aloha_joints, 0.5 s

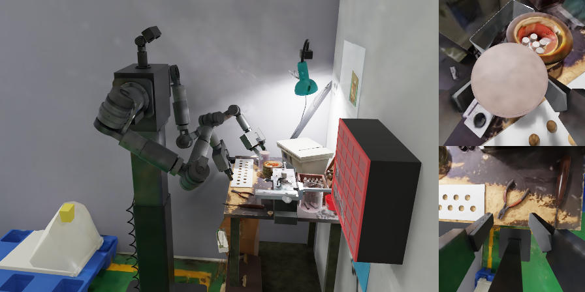R joints 148 -93 -144 -96 32 111 64, 400 -34 110, 40 12 -91, 4 -99 -11, 44. L joints -100 -102 91 -114 -8 88 29, 558 330 71, 56 -33 -76, -50 -86 1, 60. Camera 516 -1714 871, -10 93 -34, 99 10 0
[-1.739, -1.787, 1.585, -1.983, -0.134, 1.543, 0.502, 0.75, 2.580, -1.628, -2.508, -1.672, 0.552, 1.936, 1.124, 0.55]

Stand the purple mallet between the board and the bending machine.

[-1.773, -1.787, 1.596, -2.031, -0.127, 1.621, 0.475, 0.55, 2.580, -1.628, -2.508, -1.672, 0.552, 1.936, 1.124, 0.55]
